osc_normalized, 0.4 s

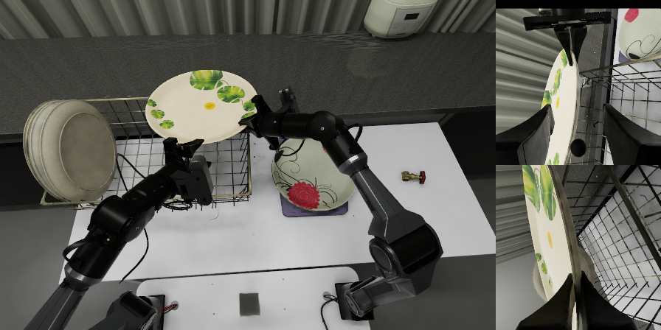R 410 -9 330, 47 73 -50, -41 -32 -85, 3. L 299 93 369, 77 -49 -41, -53 -13 -84, 52. Camera 4 5 865, 47 -3 -88, -6 -100 0

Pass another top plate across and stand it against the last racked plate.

[0.000, 0.001, 0.001, -0.001, 0.001, 0.000, 1.00, 0.139, -0.085, -0.062, -0.006, 0.002, 0.015, 0.16]
